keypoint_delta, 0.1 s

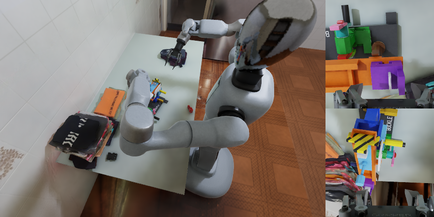R 46 708 845, -44 59 -68, 88 15 -45, 58. L -181 801 561, -22 96 15, -53 1 -85, 77. Camera 1041, 0 82 57, 100 0 0

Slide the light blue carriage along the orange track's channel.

R500500500496499502504500498 L505479497502499537505495499
